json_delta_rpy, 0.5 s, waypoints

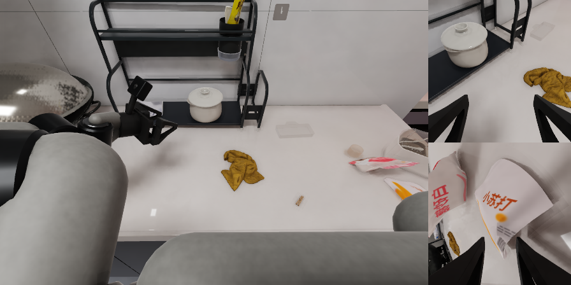R 316 -567 35, 63 48 -61, -49 -37 -79, 33. L 473 191 210, 64 -63 -44, -70 -72 0, 70. Base. Camera 62 58 550, 69 0 -72, 0 -100 0

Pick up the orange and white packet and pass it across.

{"right": {"position": {"x": 21.1, "y": 17.6, "z": -8.3}, "rotation": {"roll": 0.9, "pitch": -0.9, "yaw": -0.4}, "grip": 0.36}}
